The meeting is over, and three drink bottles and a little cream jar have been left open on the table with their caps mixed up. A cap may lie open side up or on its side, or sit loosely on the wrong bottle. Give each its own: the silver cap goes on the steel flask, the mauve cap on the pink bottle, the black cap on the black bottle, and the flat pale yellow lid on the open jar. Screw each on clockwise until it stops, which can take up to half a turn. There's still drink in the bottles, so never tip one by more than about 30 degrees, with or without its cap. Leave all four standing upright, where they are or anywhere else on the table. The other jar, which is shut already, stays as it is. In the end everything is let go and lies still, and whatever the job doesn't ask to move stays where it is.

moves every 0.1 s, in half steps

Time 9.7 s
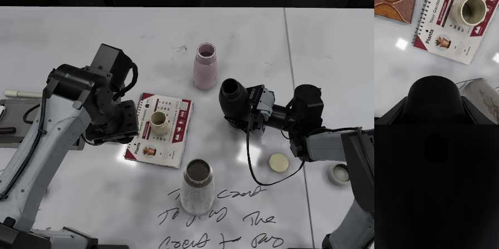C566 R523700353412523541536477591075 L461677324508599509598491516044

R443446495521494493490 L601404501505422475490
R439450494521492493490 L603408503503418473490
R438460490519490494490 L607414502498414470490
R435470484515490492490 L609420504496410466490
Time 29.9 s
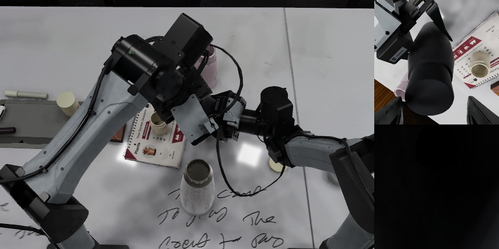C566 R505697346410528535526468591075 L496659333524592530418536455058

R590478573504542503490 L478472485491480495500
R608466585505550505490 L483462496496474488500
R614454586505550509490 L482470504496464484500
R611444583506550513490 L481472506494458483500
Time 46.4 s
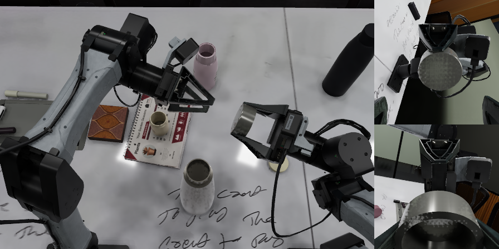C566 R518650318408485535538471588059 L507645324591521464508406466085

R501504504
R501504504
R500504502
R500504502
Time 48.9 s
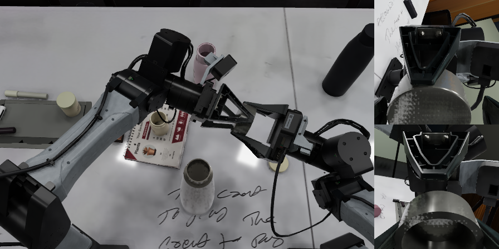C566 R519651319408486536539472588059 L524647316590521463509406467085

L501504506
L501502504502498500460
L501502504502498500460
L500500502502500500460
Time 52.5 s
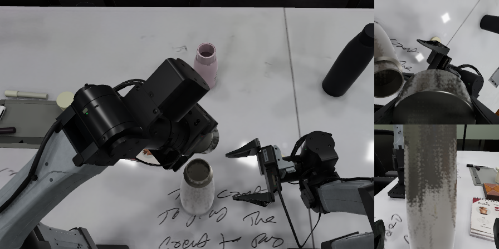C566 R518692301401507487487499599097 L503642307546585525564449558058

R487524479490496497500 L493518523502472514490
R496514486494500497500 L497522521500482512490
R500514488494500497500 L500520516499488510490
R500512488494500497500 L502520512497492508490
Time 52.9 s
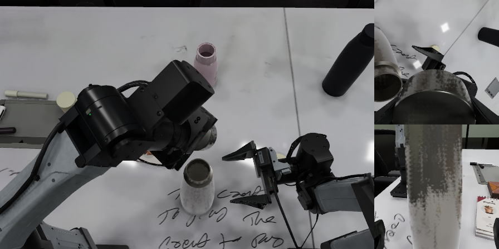C566 R517693300401507486486500599097 L502642309542586529561449561058

R502512488 L501520510497492508490
R503510490 L501522510497492508490
R501508490 L501522510497492508490
R501506490 L501518508497494508490
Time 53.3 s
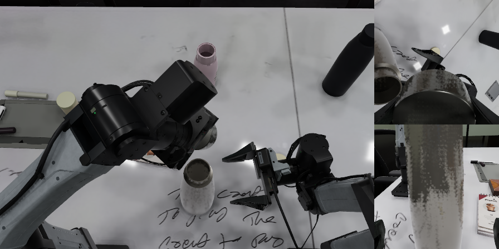C566 R517694299401507486486502599097 L502643310540587530560451563058

R501504492 L501514506499496506490
R501502496 L498508502
hold
hold
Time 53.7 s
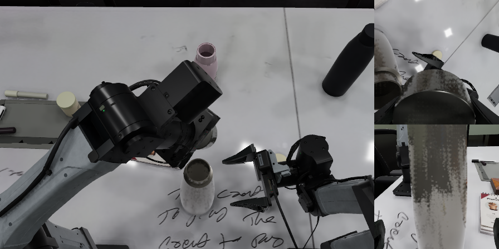C566 R517694298401508485486503599097 L502645310538588530560452564058

hold
hold
R481494506509504505500
R461488511515508508500
R447502511509508505500
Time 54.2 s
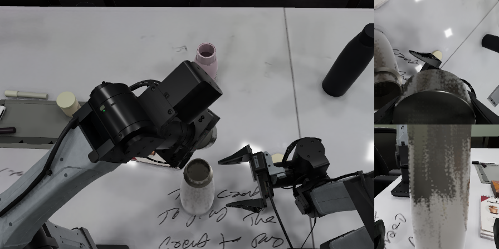C566 R514695298401507485485500599097 L502645310537588530560452564058

R443510511500508502500
R439510512498508502500
R435506512496508502500
R437502512498508502500 L500496498
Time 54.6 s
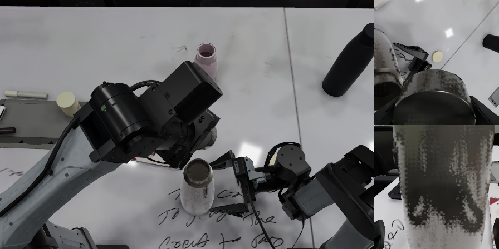C566 R504698296402508484484502599097 L502645310537588530560453564058

R443500511498508502500 L500496498
R453500512500506502500 L500496500
R461502511498504500500
R475500511
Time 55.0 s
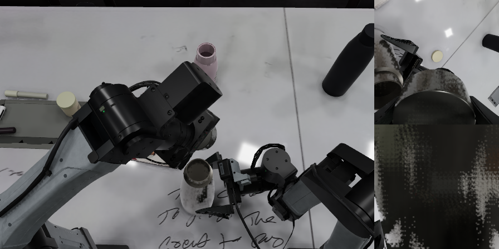C566 R497698295402508485485501599097 L502645310537588530560452564058

R483500510498502502500
R491504509
R493502507
R493496507
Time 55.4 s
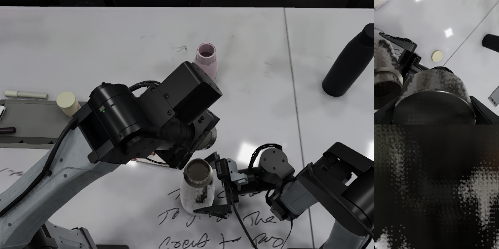C566 R497699296402509485485502599097 L502645310537588530560452564058

R493494507
R495496507
R499500504
R500500500500500500460
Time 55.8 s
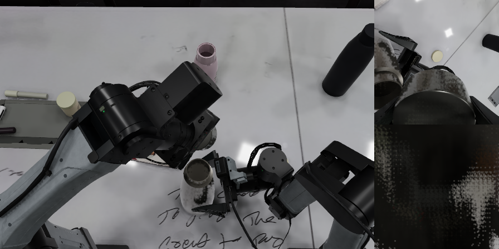C566 R496699296401508485485502599088 L502645310537588530560452564058

R500500500500500500460
R500500500500500500460
R500500500500500500460
R500500500500500500460
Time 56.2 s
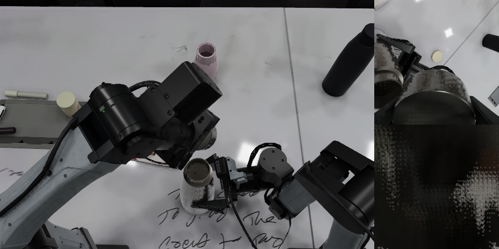C566 R496699296401508485485502599080 L502645310538588530560452564058

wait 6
R494490487510496497490 L496486499499498494490
R489480473520494495490 L490472497501496490490
R483458458532494500490 L484456498502492484490
R480438450545494508490 L477444497503486479490
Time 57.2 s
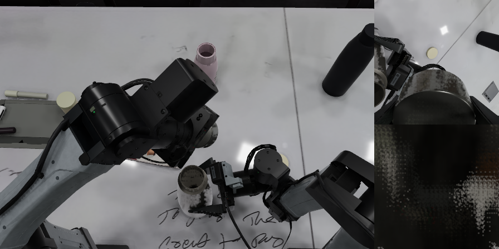C566 R494697292402512483483498599080 L502641310542585532557448564058

R497434521550520510490 L467446496502484482490
R512436595547548508490 L465454492502484486490
R539472648543570492490 L459480491498486496490
R556498668542582481490 L457502491495486507490
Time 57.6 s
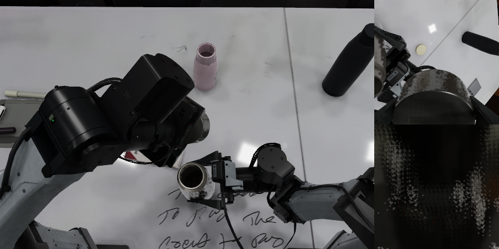C566 R496695302402518505502483599080 L498633309547581536549443565058

R551494647538572481490 L475548493489490524490
R538482624532560484490 L494582497482494537490
R520466592527540492490 L512602498481500541490
R511466571522528497490 L528614500479502541490
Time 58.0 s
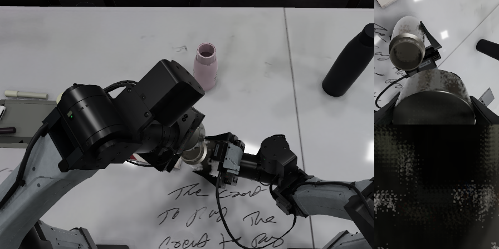C566 R502698318409527533526473593080 L498641308536588530555453569058

R506464548520518501490 L522590501484502532490
R502460530519508506490 L512558502491500521490
R499460522517504506490 L502530502496498513490
R498460518517502508490 L496522501497498510490
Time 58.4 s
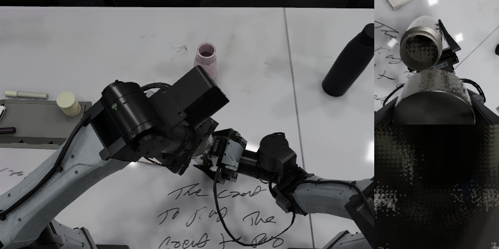C566 R502698321411528537529472591080 L500648308529592526560461570058

R498460518517502508490 L496520501497498508490
R498460518517502508490 L496520501497498508490
R498460518517502508490 L496520501497498508490
R498460516517502508490 L496522501497498508490
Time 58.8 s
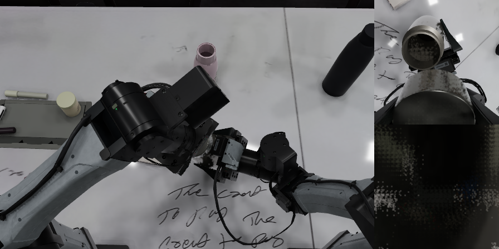C566 R503698322412528539530470590080 L500649308529592525560462570058

R496460513515500508490 L496520501497498508490
R493464507513498508490 L498516500499498506490
R495468505511498509490 L500508500
R496474501509498507490
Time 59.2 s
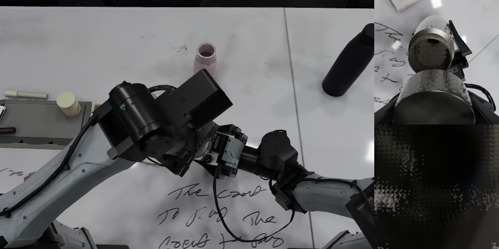C566 R502695324412524540531467589080 L500651308526593525560464571058

R498482498504498503490
R498490496
R498492496
R499494496
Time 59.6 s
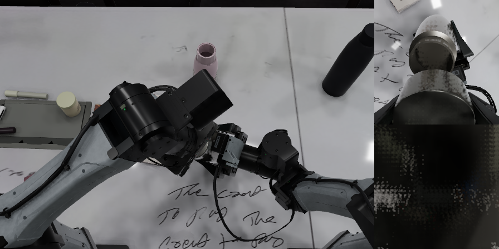C566 R502694324411523540532466588080 L500651308526593525560464571058

R499496496
hold
R500504498
R500508500
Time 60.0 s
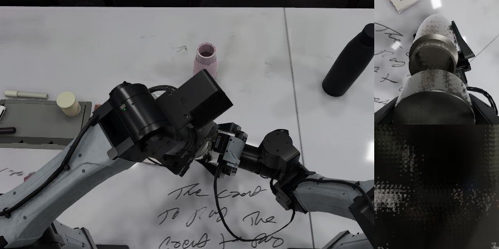C566 R502693324411521540531465588080 L500651308526593525560464571058

R500508500
R500506500
R500506500
R500504500
